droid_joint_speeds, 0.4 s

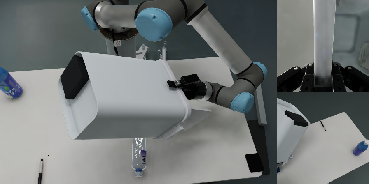R joints 160 -149 -55 -217 47 -40, 479 402 335, 51 -58 64, 43 -48 -77, 22. Camera 849 441 979, -43 -16 -89, -37 93 1

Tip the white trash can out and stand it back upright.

[-0.02, -0.12, 0.09, -0.26, 0.32, 0.19, 1.00]
